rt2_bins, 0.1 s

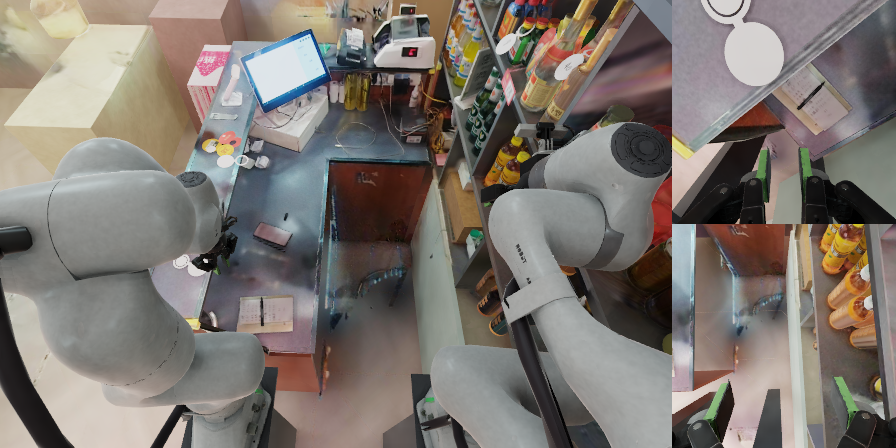R 345 -324 399, 47 -2 -88, 2 -100 3, 88. L 335 364 64, -10 5 -99, 79 -60 -11, 28. Camera -123 13 991, 55 2 -83, 4 -100 0

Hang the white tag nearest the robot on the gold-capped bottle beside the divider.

0 128 128 128 128 128 128 0 128 135 127 127 127 132 171
